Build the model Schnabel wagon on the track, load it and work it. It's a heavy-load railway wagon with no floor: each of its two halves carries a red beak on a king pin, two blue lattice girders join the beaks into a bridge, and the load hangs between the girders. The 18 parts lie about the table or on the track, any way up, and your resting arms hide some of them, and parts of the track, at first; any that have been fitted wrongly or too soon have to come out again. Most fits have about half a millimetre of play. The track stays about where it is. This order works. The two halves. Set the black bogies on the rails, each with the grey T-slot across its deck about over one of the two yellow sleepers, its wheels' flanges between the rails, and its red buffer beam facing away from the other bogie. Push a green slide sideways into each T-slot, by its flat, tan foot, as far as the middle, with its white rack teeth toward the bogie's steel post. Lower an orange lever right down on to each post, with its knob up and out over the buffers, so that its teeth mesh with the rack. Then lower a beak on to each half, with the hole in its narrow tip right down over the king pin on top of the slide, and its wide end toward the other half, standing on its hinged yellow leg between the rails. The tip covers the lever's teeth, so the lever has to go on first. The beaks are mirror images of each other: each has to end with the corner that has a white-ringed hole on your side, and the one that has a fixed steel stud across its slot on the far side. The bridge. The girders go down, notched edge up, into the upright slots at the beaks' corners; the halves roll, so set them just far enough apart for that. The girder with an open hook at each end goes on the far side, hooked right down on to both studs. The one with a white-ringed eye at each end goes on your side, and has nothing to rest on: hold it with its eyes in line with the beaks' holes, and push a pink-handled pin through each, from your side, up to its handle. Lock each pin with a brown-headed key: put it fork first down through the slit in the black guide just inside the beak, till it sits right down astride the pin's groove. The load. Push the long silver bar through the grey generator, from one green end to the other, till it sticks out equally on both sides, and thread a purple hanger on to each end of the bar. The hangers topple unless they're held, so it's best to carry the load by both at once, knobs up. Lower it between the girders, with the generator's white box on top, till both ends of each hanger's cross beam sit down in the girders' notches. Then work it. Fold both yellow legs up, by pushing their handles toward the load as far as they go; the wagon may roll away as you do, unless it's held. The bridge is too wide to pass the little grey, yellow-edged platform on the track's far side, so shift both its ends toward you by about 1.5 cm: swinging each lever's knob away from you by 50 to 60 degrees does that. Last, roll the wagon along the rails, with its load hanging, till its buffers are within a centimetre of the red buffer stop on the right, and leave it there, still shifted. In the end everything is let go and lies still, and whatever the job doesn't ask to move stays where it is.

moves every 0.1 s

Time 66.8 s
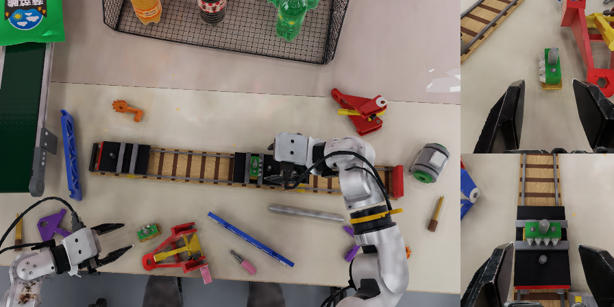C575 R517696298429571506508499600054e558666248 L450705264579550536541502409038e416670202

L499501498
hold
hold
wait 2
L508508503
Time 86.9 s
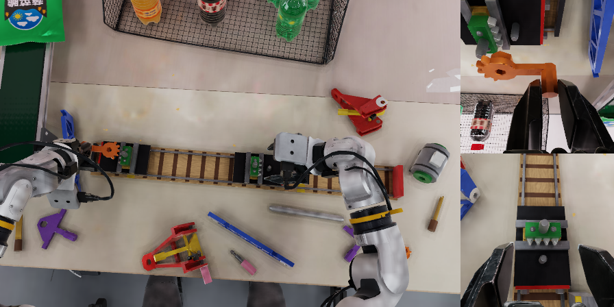C575 R517696298429570506508499600054e558666248 L430691305505587550400501509012e415638242

L493522500
L495512501
L495507500
L496503500
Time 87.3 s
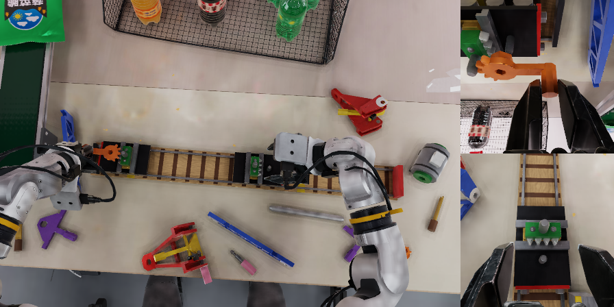C575 R517696298429570506508499600054e558666248 L430695305504587550400500509012e415639243

L496503500
L496503500
L496503500
L496502500
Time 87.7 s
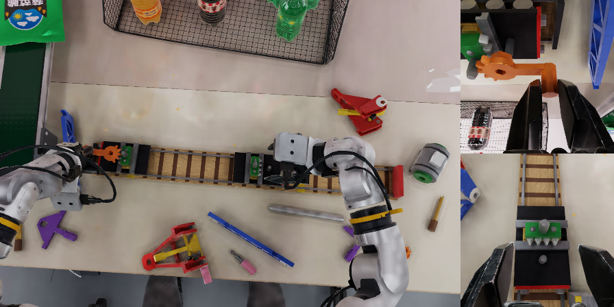C575 R517696298429570506508499600054e558666248 L430695305504587549400500509012e415640243

L497501501
hold
hold
hold
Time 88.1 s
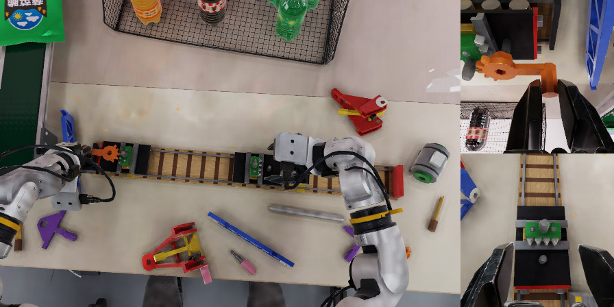C575 R517696298429570506508499600054e558666248 L429695305504587549400500508012e415640243

hold
L499501501501499500490
L499502502
hold
hold
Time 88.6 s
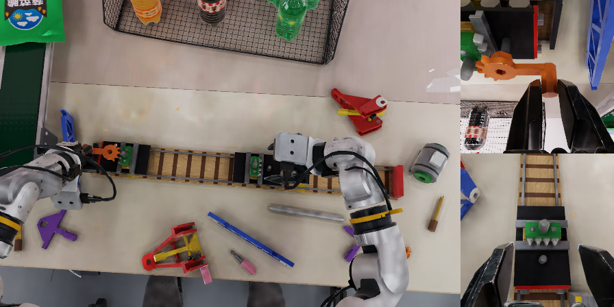C575 R517696298429570506508499600054e558666248 L429696306504586550400500507012e415640243

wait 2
L499501499
L499503499
L499504499
L500504499
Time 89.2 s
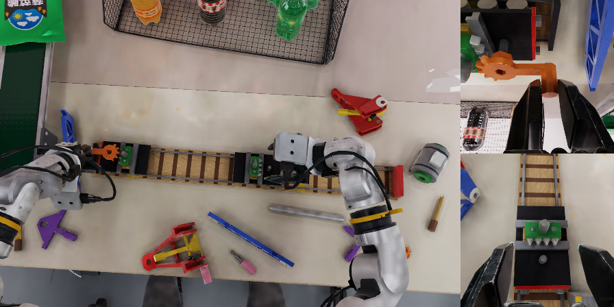C575 R517696298429570506508499600054e558666248 L429697306503586550400500507012e415640243

L500504500
L500505500
L500507500
L500508500
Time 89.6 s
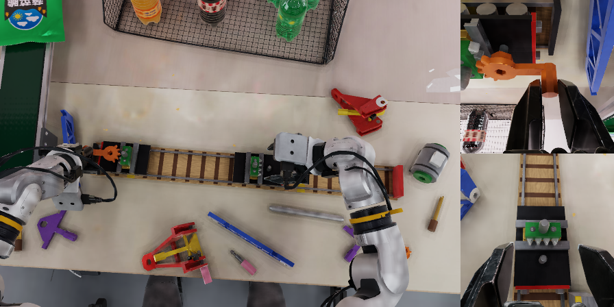C575 R517696298429570506508499600054e558666248 L429698305503586550400500507012e415641243

L500507500
L500507500
L500508500
L500508500
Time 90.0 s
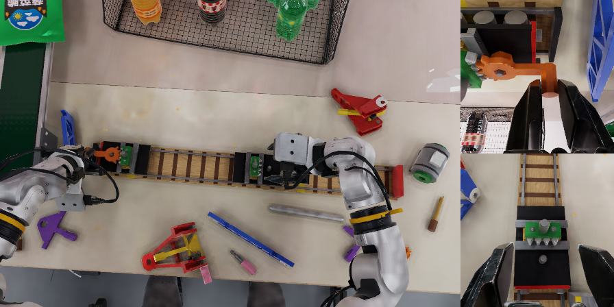C575 R517696298429570506508499600054e558666248 L429701305503586550400500507012e415642243

L500505500
L500502500
L500500500
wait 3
L500500500500500500517
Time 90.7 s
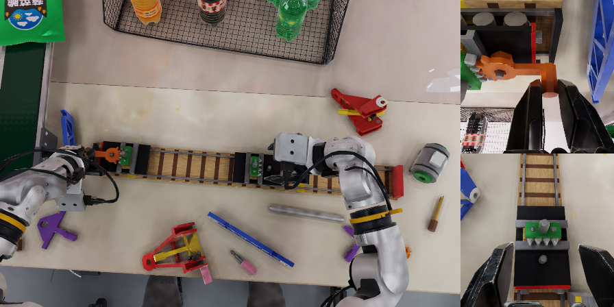C575 R517696298429570506508499600054e558666248 L429701305503586550400500507013e415642243

L500500500500500500517
L500500500500500500514
hold
hold
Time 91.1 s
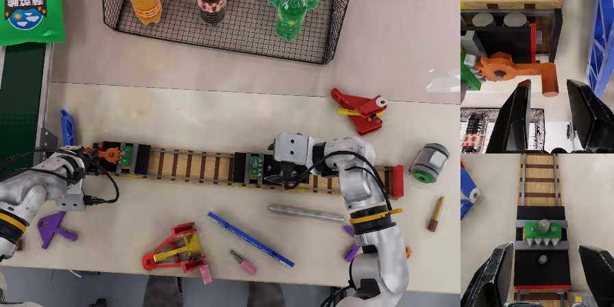C575 R517696298429570506508499600054e558666248 L429701305503586550400500507028e415642243

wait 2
L500491495
L500483490
L501477487
L505476487
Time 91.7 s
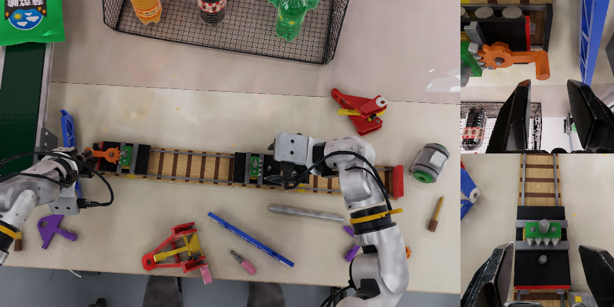C575 R517696298429570506508499600054e558666248 L427695303502586551400498506028e414639240

L504485491
L504494495
L503499498
L502499499
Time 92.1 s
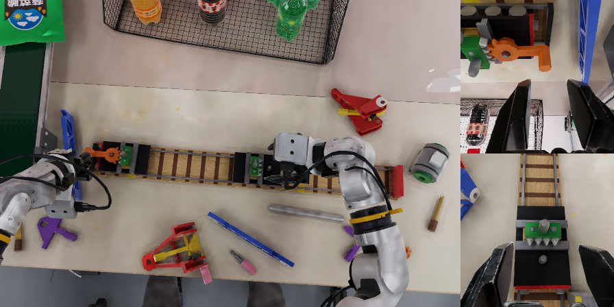C575 R517696298429570506508499600054e558666248 L428693301502586550400499507028e414638239

L502499500
hold
hold
hold
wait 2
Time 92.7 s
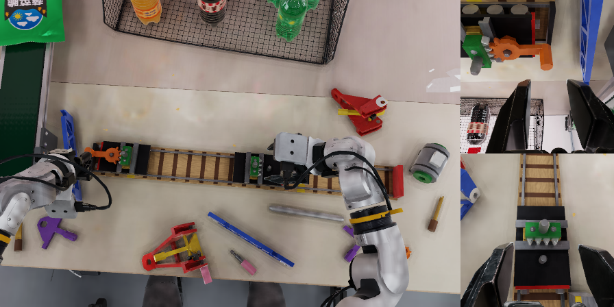C575 R517696298429570506508499600054e558666248 L428692301503586551400499507028e414638239

R491496500501499501482
R481491500502499503482
R468484497502498505490
R460479494502497506500
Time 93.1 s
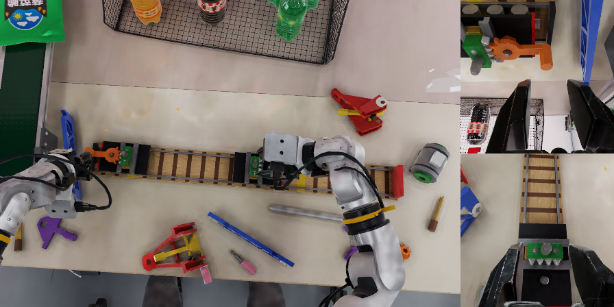C575 R512694298428569506507498600037e557666249 L428692301503586551400499507028e414638239

R452474487501496506500
R448472480500495506500
R449475468499493503500
R452479460498492501500
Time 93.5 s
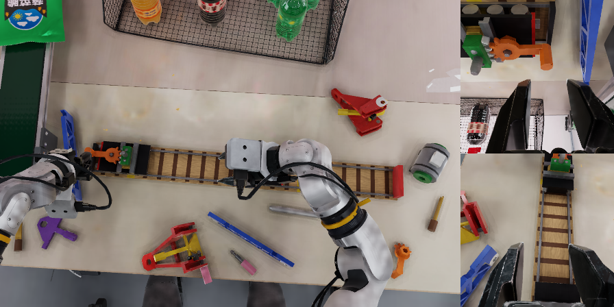C575 R494685293423564502501497600037e553666252 L428692301503586551400499507028e414638239

R461488450497490496500
R467495444497489493500e488495510
R479507439499488488500
R487517436499487485500
